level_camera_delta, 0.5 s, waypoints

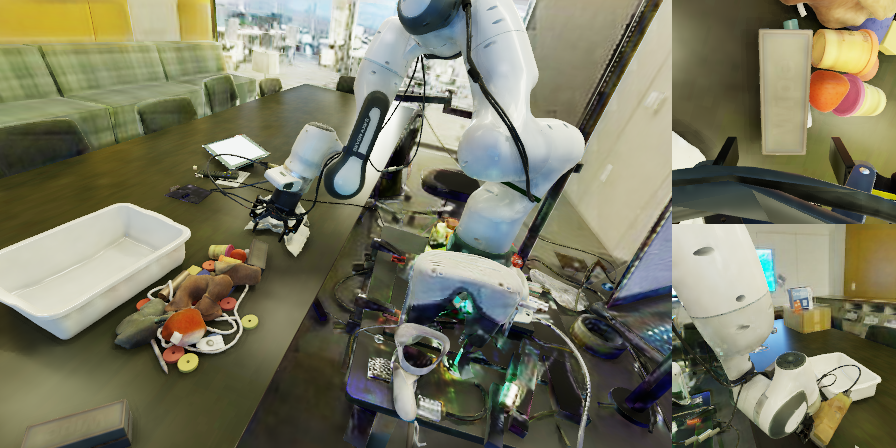R -126 541 781, -36 93 -12, -93 -37 -8, 75. Camera 622, 7 52 85, 99 -14 0

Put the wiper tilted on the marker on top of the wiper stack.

R483527501500501499501
